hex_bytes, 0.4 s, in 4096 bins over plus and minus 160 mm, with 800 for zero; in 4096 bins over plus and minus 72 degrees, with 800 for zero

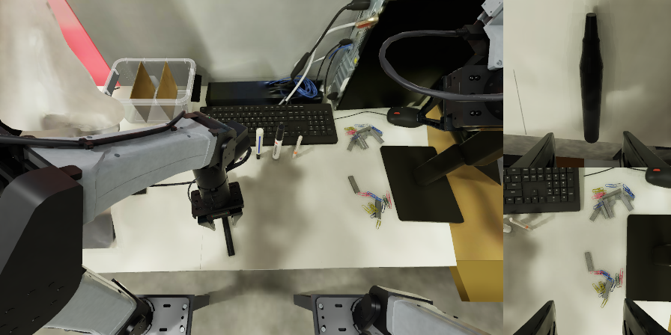R 276 257 223, -1 89 46, 100 0 2, 44. L -63 518 132, 7 94 -34, 97 1 23, 44. Camera 572, 0 88 47, 100 0 0

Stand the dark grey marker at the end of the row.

8008008008008008008C880E7FD8448008008008C1
